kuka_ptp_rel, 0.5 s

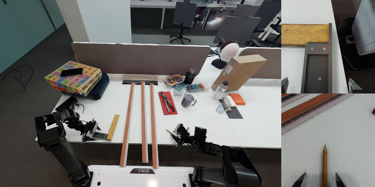R joints -9 79 15 14 -46 -43, 261 -219 26, 52 65 -55, 77 -64 -2, 32. L joints 24 109 61 -70 36 133, 240 298 34, -12 -70 -71, -99 16 1, 67. Camera -59 14 813, 66 0 -76, 2 -100 2

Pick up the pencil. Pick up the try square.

R: PTP_REL {A1 0.36, A2 7.54, A3 -1.12, A4 9.58, A5 -0.31, A6 0.71}
R: GRIP(26.8)
L: PTP_REL {A1 -0.05, A2 1.45, A3 -0.98, A4 2.36, A5 0.03, A6 0.01}
L: GRIP(62.6)
